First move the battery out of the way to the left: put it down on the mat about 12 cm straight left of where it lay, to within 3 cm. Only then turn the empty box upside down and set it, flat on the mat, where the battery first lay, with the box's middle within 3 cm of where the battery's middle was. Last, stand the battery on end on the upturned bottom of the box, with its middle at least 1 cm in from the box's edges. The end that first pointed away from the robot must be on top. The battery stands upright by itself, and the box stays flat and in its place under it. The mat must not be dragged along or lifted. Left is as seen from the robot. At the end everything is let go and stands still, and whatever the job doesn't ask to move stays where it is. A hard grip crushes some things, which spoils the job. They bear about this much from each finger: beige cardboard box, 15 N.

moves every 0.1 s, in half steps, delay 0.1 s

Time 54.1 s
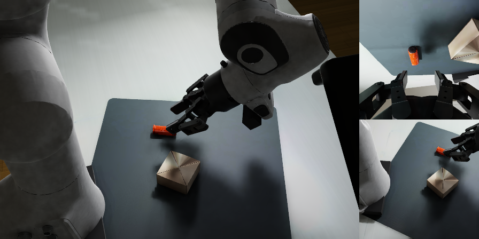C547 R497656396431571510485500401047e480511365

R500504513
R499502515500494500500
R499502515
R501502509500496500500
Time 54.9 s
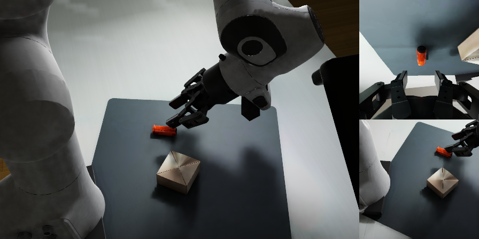C547 R497657400430571507490500401047e481512368

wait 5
R494512500
R489526500
R484536503
R485534505
R488526504
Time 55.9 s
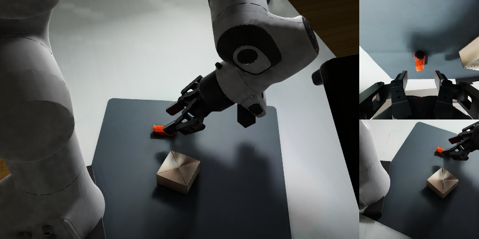C547 R495662400430571507490500400047e484514369

R492520503
R493514502
R494512504
R494512504
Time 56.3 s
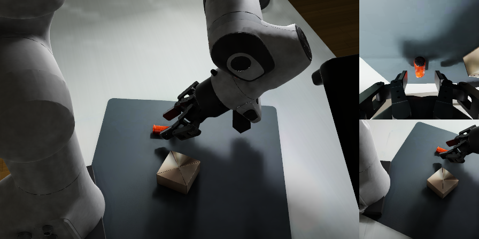C547 R493666400430571507490500400047e487516371

R492514503
R495510502
R497506501
R497506503
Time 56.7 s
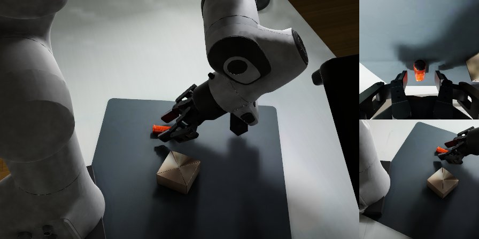C547 R492668400430571507490500400047e488517372

R497508503500500500460
R497506503500500500460
R499502502500500500460
R499500502501502498466
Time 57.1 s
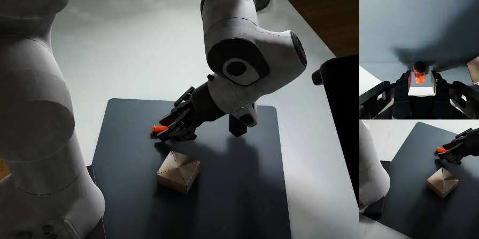C547 R492669400429571507490499400029e489517372

R499500502501502498475
R497500501501500498482
R499500502500500500482
R500500500498500499482
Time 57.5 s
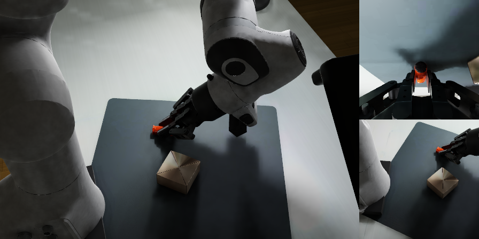C547 R492669400430571507490500401019e489517372

hold
hold
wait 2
R503484499497502497490
R503468497496504494490
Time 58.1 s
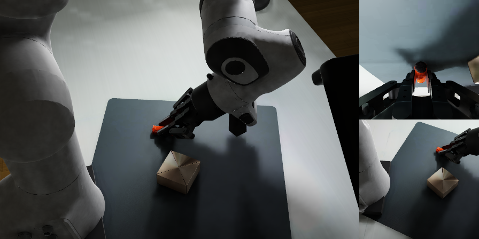C547 R492668400430571507489499401019e487516371

R507442494490510488490
R507432492482516485490
R509436488478518479490
R508448486476518478490
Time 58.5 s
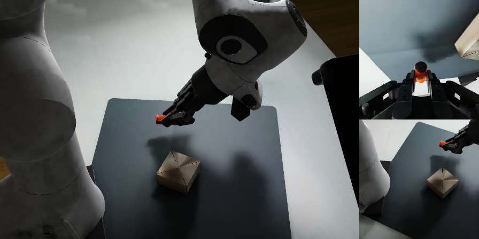C547 R494657399439579505480491403019e474509365

R507472481477520476490
R503488480478520479490
R501500479478520479490
R501502479476518478490
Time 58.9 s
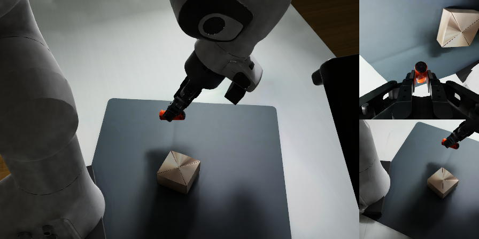C547 R496652396453588499462480410019e459504358

R504500478477518476490
R502500477477520476490
R502500477477520476490
R504500478477518476490
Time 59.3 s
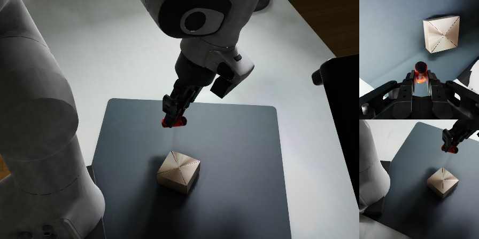C547 R497652391469594490445473421019e452503355

R505500476477518476490
R505500476477520476490
R505500476476520478490
R507500477476520478490
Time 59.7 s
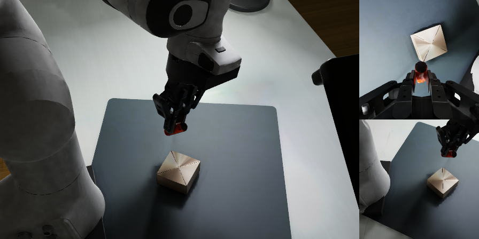C547 R498652387483596477430472435019e446503355

R507500477477520476490
R505500476475520476490
R503500475475520476490
R505498476476520478490
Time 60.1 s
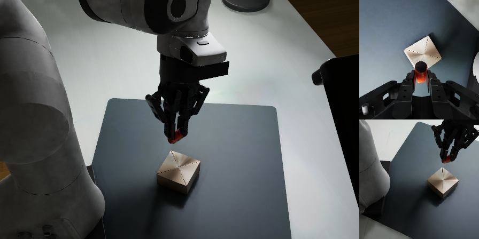C547 R499652382495593462416476452019e444503357

R507500477476520478490
R508500479476520478490
R507502481476518478490
R506500479476520478490
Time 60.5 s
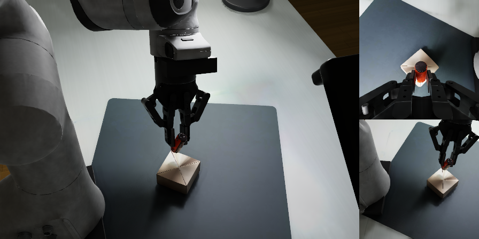C547 R500652378503585447406484469019e446504361

R504508482478518479490
R502514488482514485490
R501516492485512488490
R502508494490508492490
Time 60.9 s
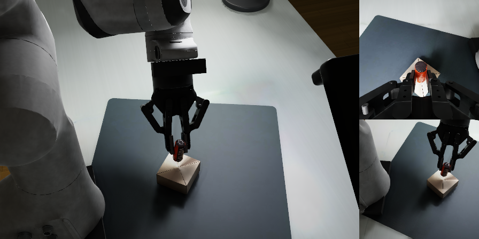C547 R500654374507576435402494482018e455504365

R503506499494504493490
R500510496494504493490
R500514496491506495490
R499514497493506495490
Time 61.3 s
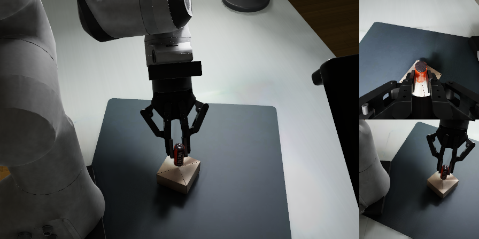C547 R500656373508572431401498486018e462506367

R503504499495504496490
R503498497
hold
hold
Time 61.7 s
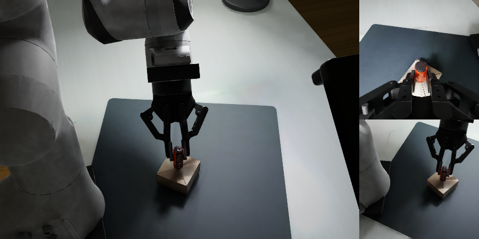C547 R500657373508570429401500488018e467507368

hold
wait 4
R500504500
R500508500
R500512500
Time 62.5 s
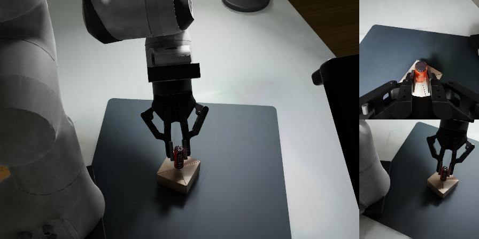C547 R500657373509570429401500488018e468507368

R500512500
R500510500
R499508502
R500500500
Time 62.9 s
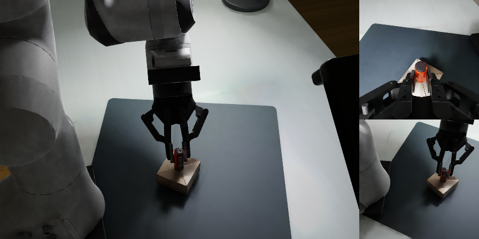C547 R500658373509570429401500488018e470508368

hold
hold
hold
hold
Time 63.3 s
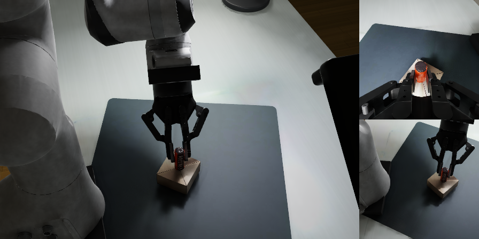C547 R500658373509570429401500488018e470508368

hold
R500500500498500499533
R500500500498500499533
R500500500498500499533
R499500502500500500524
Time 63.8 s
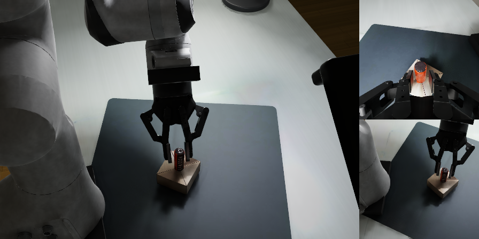C547 R500658373508570429401500489032e470508368

R499486508500500500515
R498474516500500500506
R496452526
R493442529
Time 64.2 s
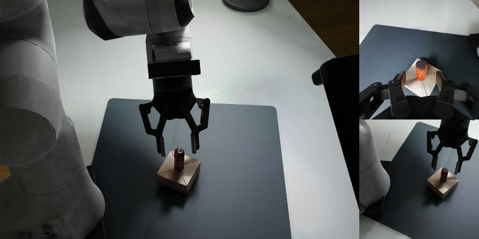C547 R500655375508570429401500489051e465507368

R492438531
R494440532
R495454526
R495464519
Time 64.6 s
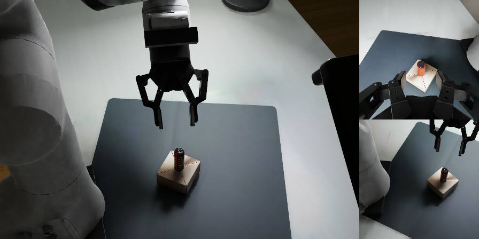C547 R499643382509570429401501488051e452504366

R495484507
R497494501
hold
hold
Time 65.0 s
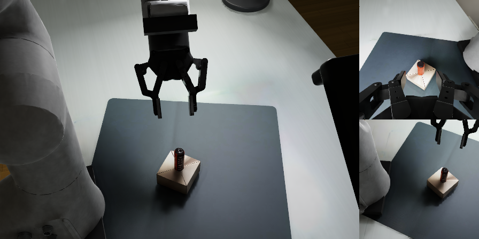C547 R499639384509570429401500488051e448504365

hold
hold
hold
hold
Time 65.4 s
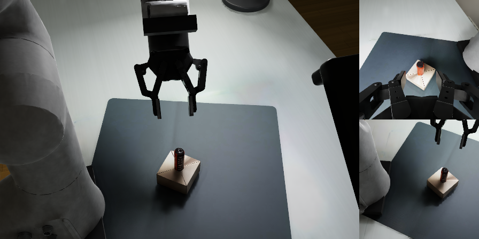C547 R499639384508570429401500488051e448504365

hold
hold
hold
hold
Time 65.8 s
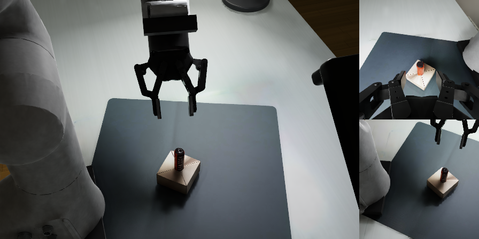C547 R499639384508570429401500489051e448504365

hold
hold
hold
hold
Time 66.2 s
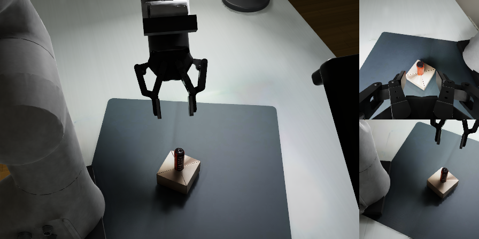C547 R499639384508570429401500489051e448504365

done
